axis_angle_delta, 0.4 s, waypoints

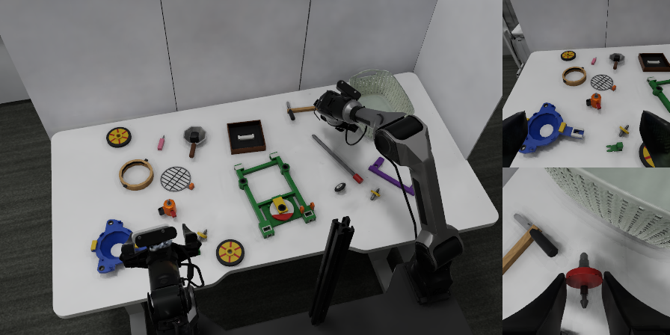R 505 -238 59, 43 -34 -84, -77 -63 -14, 31. L 116 309 264, 89 4 -45, 2 -100 -6, 100. Camera -433 230 1231, 57 -12 -81, -21 -98 0

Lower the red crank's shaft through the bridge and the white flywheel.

right position: -1.8 2.7 0.7; rotation: -0.49 0.21 0.85 20.7; gripper: 0.0
left position: 0.0 0.0 0.0
